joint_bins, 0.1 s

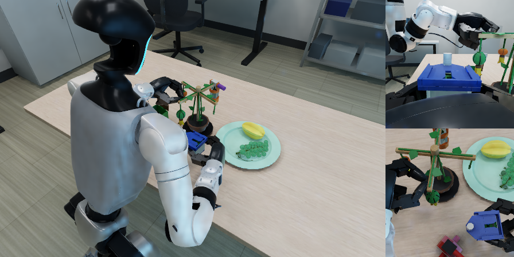R joints 3 -37 14 -22 19 3 0, 191 -58 118, -4 100 3, 100 3 2, 47, tips -36 55 134, -38 110 127, -59 42 53. L joints -21 12 -11 -47 32 66 -10, 277 82 179, 32 -88 -34, 95 30 10, 0, tips 22 82 114, 22 89 117, 54 44 49. Camera -220 -413 694, 55 48 -68, 66 -75 0

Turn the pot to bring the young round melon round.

128 128 128 128 128 128 128 0 128 128 128 128 128 128 128 128 128 127 126 123 127 131 131 131 0 128 128 128 128 128 128 128 128 128
